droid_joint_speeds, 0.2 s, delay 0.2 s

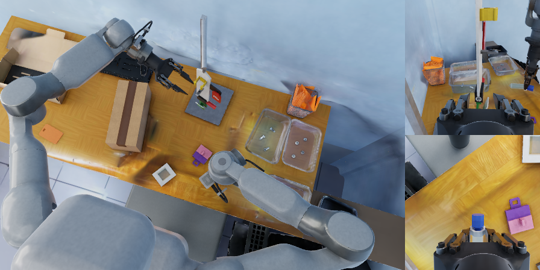R joints 32 32 -87 126 -11 -17 -68, 334 -170 73, 10 2 -99, 55 83 7, 29. L joints -20 -55 61 -57 -58 -6 75, 558 25 241, -18 -89 -42, -98 21 -3, 46. Camera 123 -169 1282, 26 9 -96, 31 -95 0

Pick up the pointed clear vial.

[-0.09, -0.67, 0.11, -0.35, 0.80, 0.62, 0.40, 1.00, 0.51, 0.53, -0.02, -1.26, -0.09, -0.12, -1.31, 0.48]
